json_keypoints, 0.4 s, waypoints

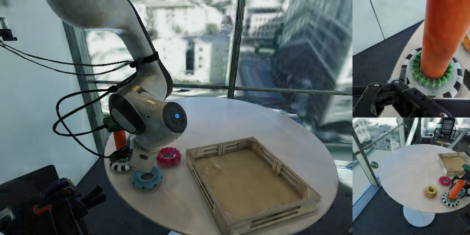R 408 116 58, -9 73 -68, 99 10 -2, 80. Camera 206 -425 495, 55 69 -48, 78 -63 -1
{"arm": {"points": [418.5, 29.1, 139.8, 358.2, 111.1, 59.0, 457.4, 121.4, 57.1]}}

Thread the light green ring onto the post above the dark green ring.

{"arm": {"points": [482.1, 23.8, 201.0, 407.3, 91.9, 119.6, 501.7, 122.5, 118.9]}}
